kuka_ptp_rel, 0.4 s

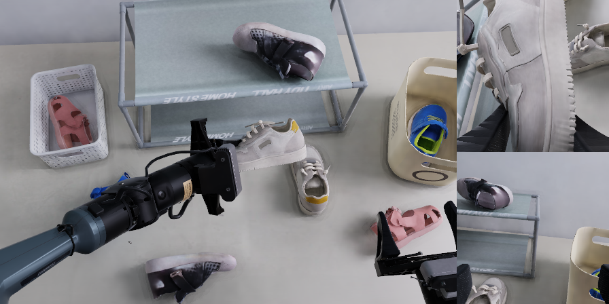R joints 8 2 0 6 9 -9, 187 -280 243, 99 11 -9, 12 -99 7, 100. L joints -43 86 -46 46 -8 6, 313 -3 197, 57 -65 -51, -76 -17 -63, 38. Camera 9 8 855, 43 0 -90, 0 -100 0

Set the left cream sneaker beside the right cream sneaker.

L: PTP_REL {A1 2.66, A2 5.73, A3 0.63, A4 12.36, A5 -13.53, A6 4.09}
L: GRIP(0.0)
